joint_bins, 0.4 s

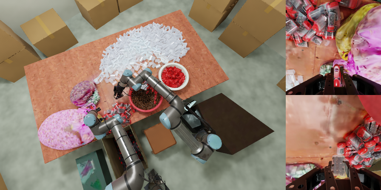R joints 94 -22 23 -92 -49 -76, 864 61 110, -4 65 -76, -98 12 16, 37. L joints 79 -52 69 -133 -87 -6, 854 288 189, 43 -4 -90, 7 100 -1, 17. Camera 419 96 1349, 22 -19 -96, -66 -75 0

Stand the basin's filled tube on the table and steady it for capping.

127 143 124 105 150 118 34 128 128 128 128 128 128 0
